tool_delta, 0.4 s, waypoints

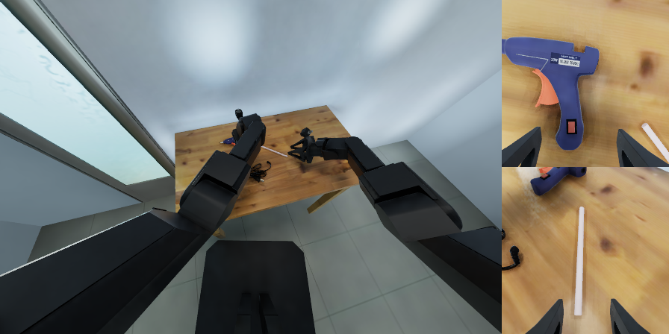R 183 544 409, -75 55 37, 44 0 90, 35. L -28 529 447, -14 93 33, 92 0 39, 59. Base. Camera 592, 0 86 51, 100 0 0

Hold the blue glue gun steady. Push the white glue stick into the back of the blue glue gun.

R495500502500499499501 L499500504500500500501 B500500500
